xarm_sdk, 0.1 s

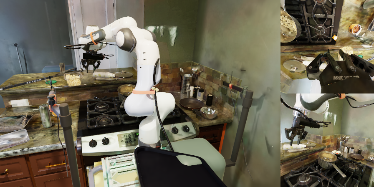R 632 275 300, 25 12 -96, -3 99 12, 44. Camera -775 261 653, 90 -24 -37, -26 -97 0
arm.set_servo_cartesian([632.4, 275.5, 300.0, 173.1, 14.8, -179.8])
arm.set_gripper_position(430)

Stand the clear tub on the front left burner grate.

arm.set_servo_cartesian([685.5, 299.3, 306.8, 171.0, 16.9, -177.9])
arm.set_gripper_position(423)
